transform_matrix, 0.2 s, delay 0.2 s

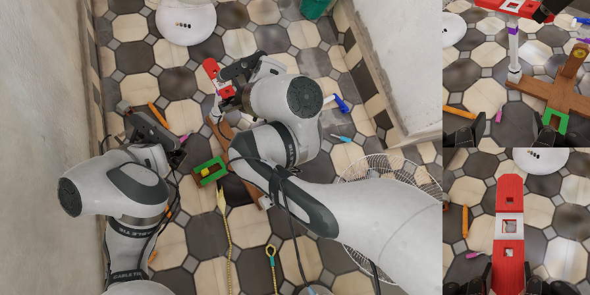R 646 -47 299, 48 15 -87, 31 -95 1, 40. L 563 133 271, 45 -51 -73, -75 -66 0, 60. Camera 308 115 1003, 27 -14 -95, -21 -97 8
right matrix: 0.823 0.310 0.476 0.646 0.272 -0.951 0.148 -0.047 0.499 0.008 -0.867 0.299; gripper: 0.040
left matrix: 0.482 -0.754 0.446 0.563 -0.553 -0.657 -0.513 0.133 0.680 0.001 -0.734 0.271; gripper: 0.060

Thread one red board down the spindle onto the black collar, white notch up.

right matrix: 0.823 0.312 0.475 0.646 0.273 -0.950 0.150 -0.046 0.498 0.006 -0.867 0.288; gripper: 0.001
